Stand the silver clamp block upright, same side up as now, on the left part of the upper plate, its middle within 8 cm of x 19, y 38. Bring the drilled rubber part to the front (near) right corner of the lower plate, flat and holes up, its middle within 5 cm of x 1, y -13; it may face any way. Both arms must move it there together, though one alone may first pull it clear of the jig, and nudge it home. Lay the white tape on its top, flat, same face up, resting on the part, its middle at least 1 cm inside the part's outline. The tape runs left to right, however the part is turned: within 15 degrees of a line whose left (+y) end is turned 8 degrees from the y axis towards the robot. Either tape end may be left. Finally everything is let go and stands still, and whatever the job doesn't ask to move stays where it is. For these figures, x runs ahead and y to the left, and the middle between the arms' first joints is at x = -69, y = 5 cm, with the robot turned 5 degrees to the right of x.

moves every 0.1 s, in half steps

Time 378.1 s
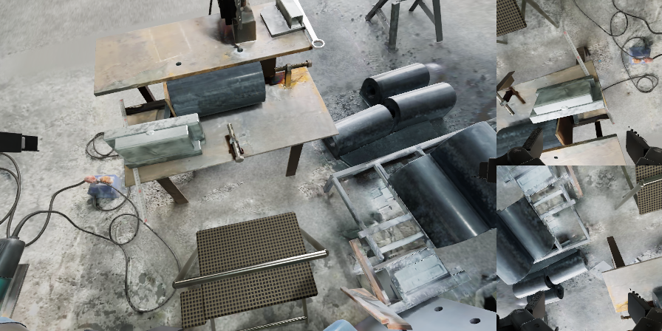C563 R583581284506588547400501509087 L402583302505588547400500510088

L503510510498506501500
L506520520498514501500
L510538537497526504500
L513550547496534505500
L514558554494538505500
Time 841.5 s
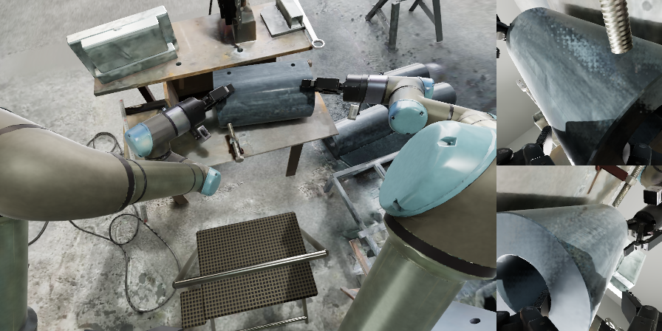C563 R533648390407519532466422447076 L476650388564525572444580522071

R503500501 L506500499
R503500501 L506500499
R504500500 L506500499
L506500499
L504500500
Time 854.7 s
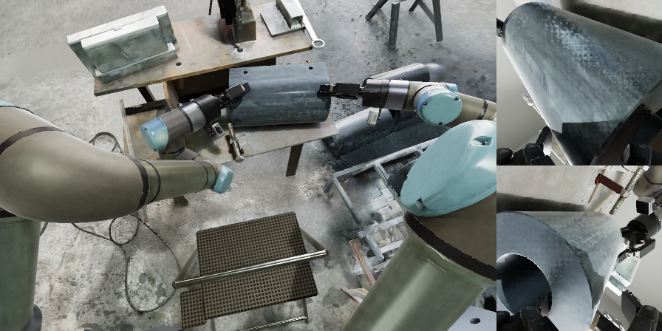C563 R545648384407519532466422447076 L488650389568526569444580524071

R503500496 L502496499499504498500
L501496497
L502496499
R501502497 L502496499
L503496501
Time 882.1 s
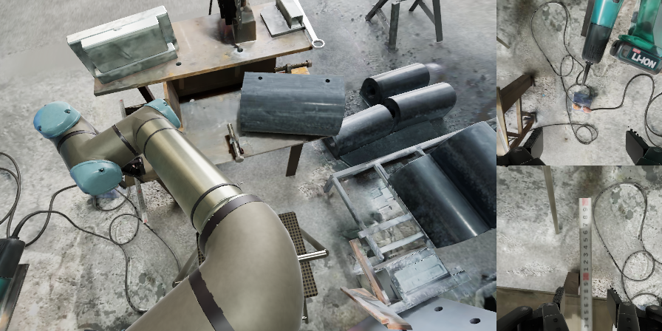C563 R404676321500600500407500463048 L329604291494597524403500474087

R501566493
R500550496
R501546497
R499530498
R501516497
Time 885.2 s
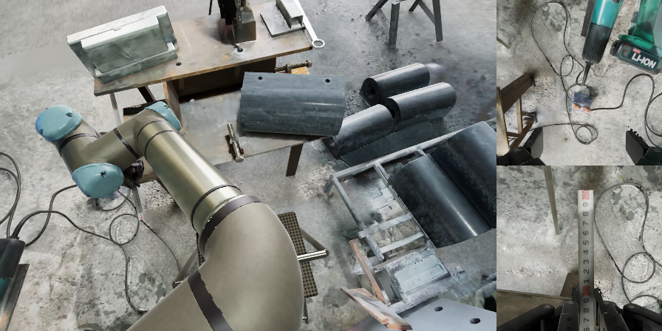C563 R404675321500600500407500463016 L329604291494597524403500474087

hold
hold
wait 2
R503490496500492500490
R506480495500482500490
R511466490500470500490
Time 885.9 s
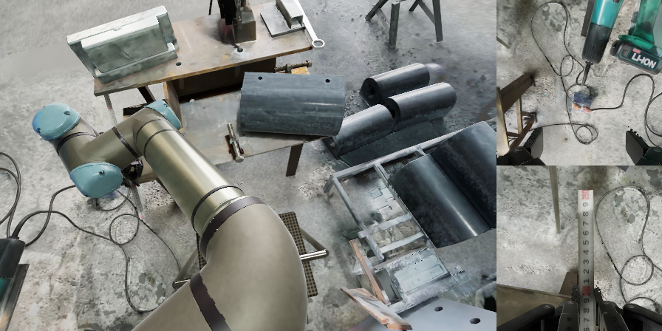C563 R405672320500600500410500456016 L329604291494597524403500474087

R515460490499462498490
R519456488499460498490
R520458490499462498490
R525460492500462500490
R529460494500460500490
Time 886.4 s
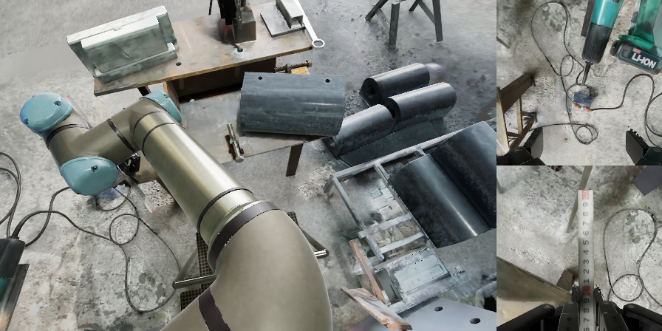C563 R409663318500600500428500431016 L329604291494597524403500474087

R558444499500458500490
R585428504500458500490
R613420510500458500490
R616424512500456500490
R622428519500456500490
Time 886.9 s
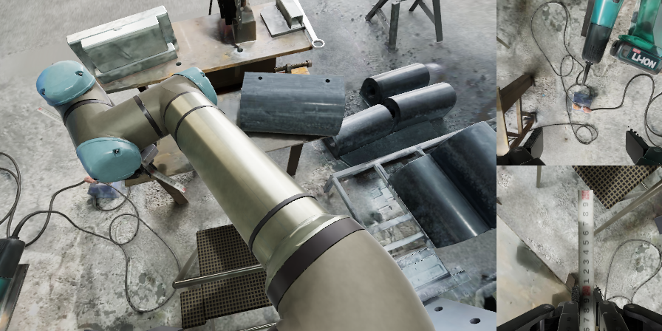C563 R430647320500600500456500410016 L329604291494597524403500474087

R622428519500456500490
R625436526500458500490
R626444532499458498490
R629458542499468498490
R629464546500476500490
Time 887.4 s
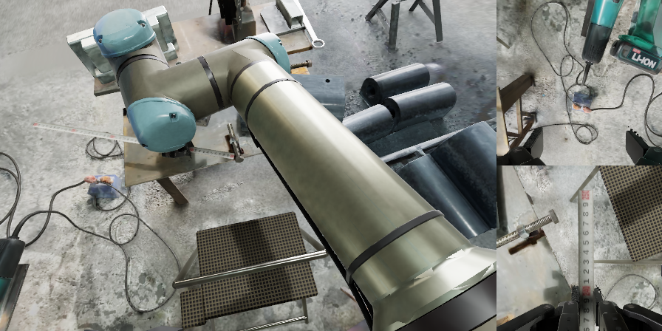C563 R459633327500600500485500401016 L329604291494597524403500474087

R631474554500488500490
R629480560500490500490
R628492565
R627498568500494500490
R623502570498494501490
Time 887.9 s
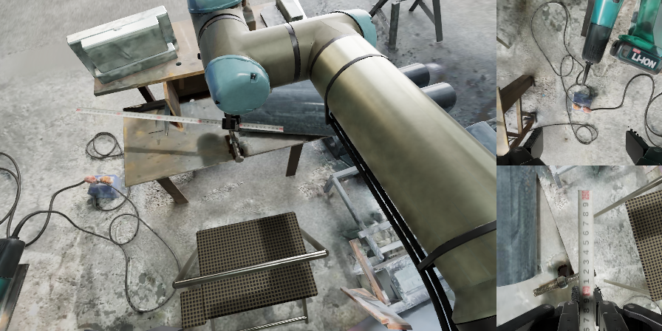C563 R489630341500600501492501400016 L329604291494597524403500474087

R622502572498492501490
R622506572499494498490
R625506573499494498490
R625506573499494498490
R625506573498494501490
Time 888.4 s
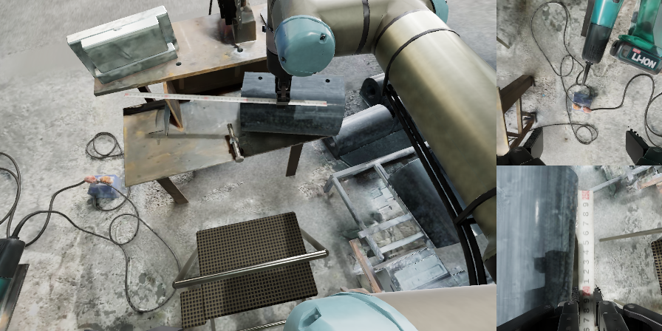C563 R517630358500600501497501400016 L329604291494597524403500474087

R622506572500494500490
R624506571500494500490
R624506571500494500490
R626508570497494499490
R624508571498494501490
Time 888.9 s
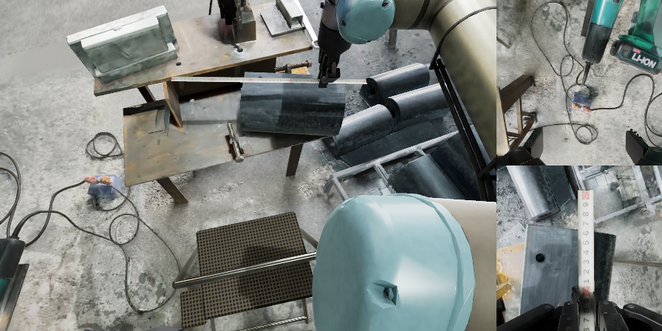C563 R545630374500600501502501400016 L329604291494597524403500474087

R624508571498492501490
R620510571498494501490
R616512569499494498490
R588524554499496498490
R565534539
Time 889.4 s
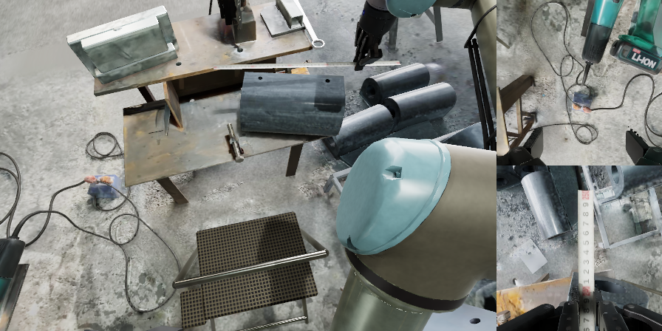C563 R570632389500600501506501400016 L329604291494597524403500474087

R526550520
R510556511
R495556503
R492550502
R494538501
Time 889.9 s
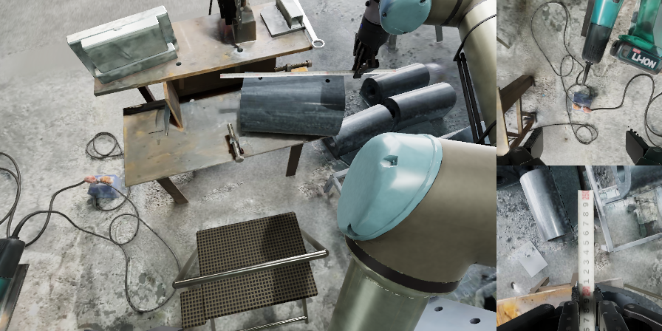C563 R572642391500600501506501400016 L329604291494597524403500474087

R496530500
R496524502
R496524500
R496518500
R497512499
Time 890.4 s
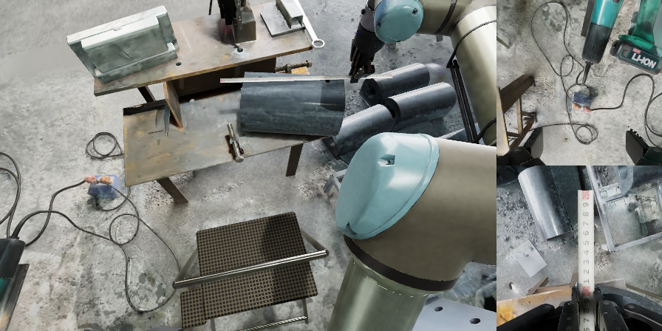C563 R571646391500600501506501400016 L329604291494597524403500474087

R498506501
R500506500
R500506500
R500506500
hold
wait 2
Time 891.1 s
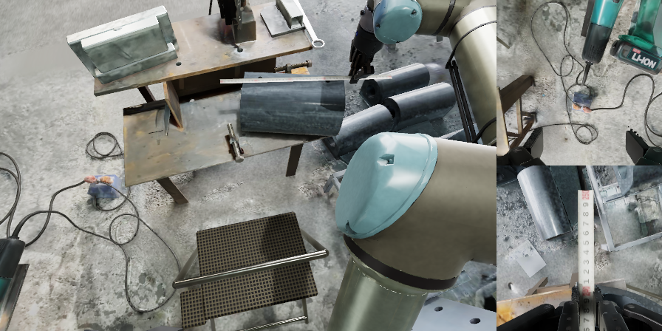C563 R571647391501600500506500400016 L329604291494597524403500474087

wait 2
R500498500499498498490
R500498500500498496490
hold
R500500500502500495490
R503496501501500493490
R502496499500500491490
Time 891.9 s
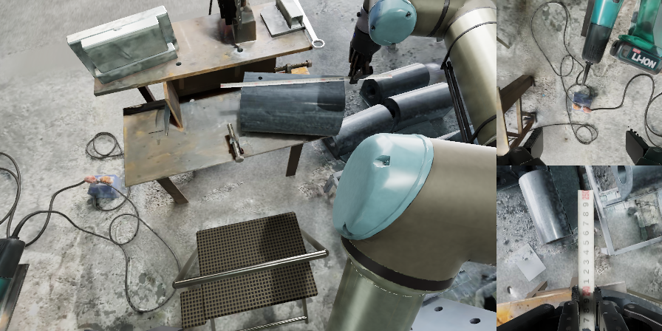C563 R571647391504600500507500400016 L329604291494597524403500474087

R500494500501500493490
hold
hold
R500496500501500497490
R500496500
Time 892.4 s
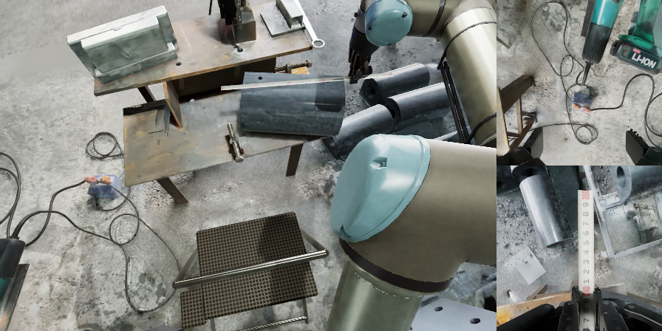C563 R571647391507600500507500400016 L329604291494597524403500474087

hold
hold
hold
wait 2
R500500500499500498528
R500500500499500498528
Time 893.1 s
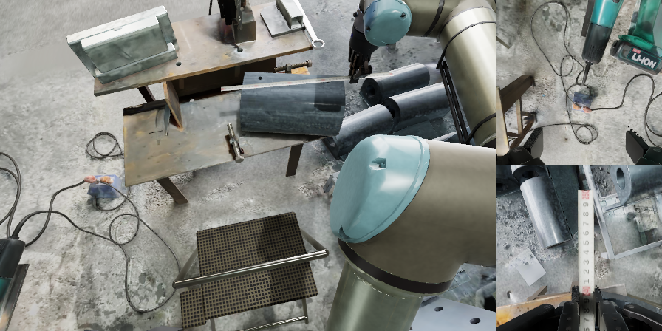C563 R571646391508600501507500400020 L329604291494597524403500474087

R500500500500500500528
R500504500500500500518
R502502499500500500505
hold
hold
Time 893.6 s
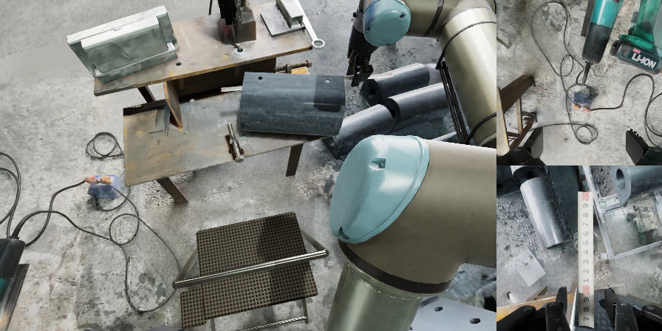C563 R571647391508600501507500400043 L329604291494597524403500474087

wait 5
R500476500
R500452500
R499428498
R499422494
R496412475
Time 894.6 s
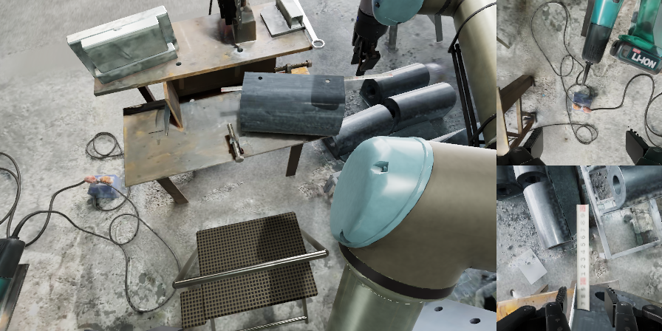C563 R571634390508600500507500400043 L329604291494597524403500474087

R492404459
R491398442
R489400438
R490416445
R492432457
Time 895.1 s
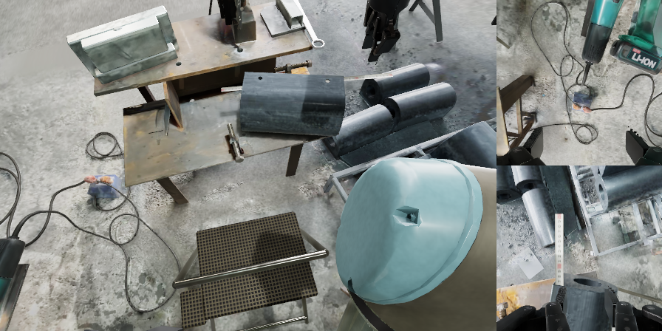C563 R569612378508600501507500400043 L329604291494597524403500474087

R496466475
R499486489
hold
hold
hold
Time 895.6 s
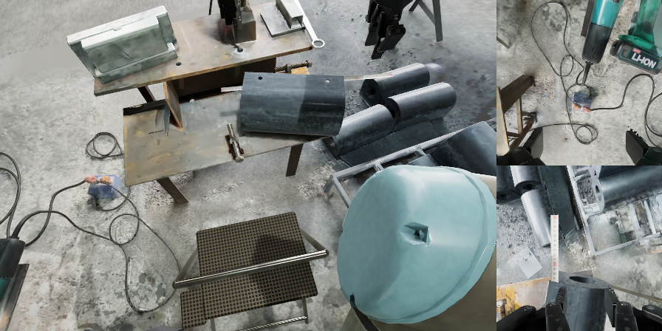C563 R568609376508600501507500400043 L329604291494597524403500474087

hold
hold
hold
hold
hold
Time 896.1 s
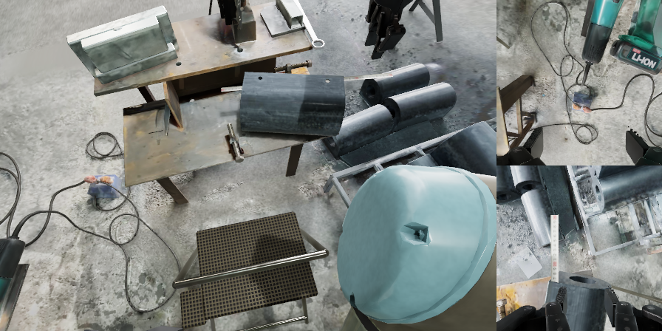C563 R568609376508600501507500400043 L329604291494597524403500474087

hold
hold
hold
hold
hold
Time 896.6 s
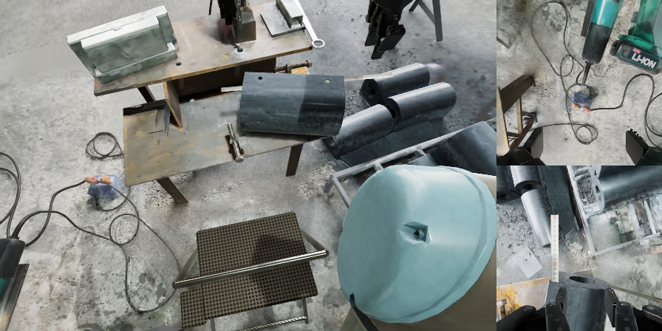C563 R568609376508600501507500400043 L329604291494597524403500474087

done
